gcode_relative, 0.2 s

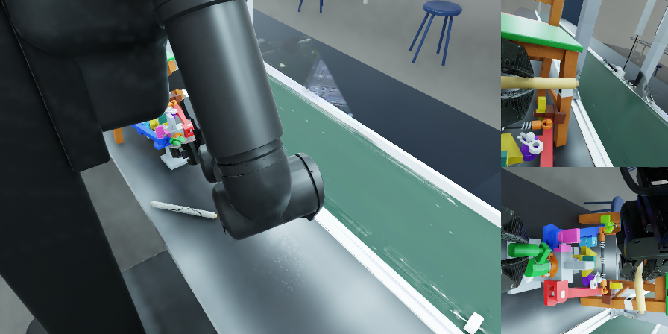R 112 161 96, -5 86 -51, 100 6 0, 17. L 151 359 183, 47 79 -38, 9 -48 -88, 14. Camera -169 -601 717, 42 62 -66, 83 -56 0

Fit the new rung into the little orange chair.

T1 G91 G1 X0.0 Y0.0 Z0.0 A0.0 B0.0 C0.0 S0.0
T2 G91 G1 X-9.1 Y9.4 Z-16.2 A5.6 B3.4 C2.4 S0.0
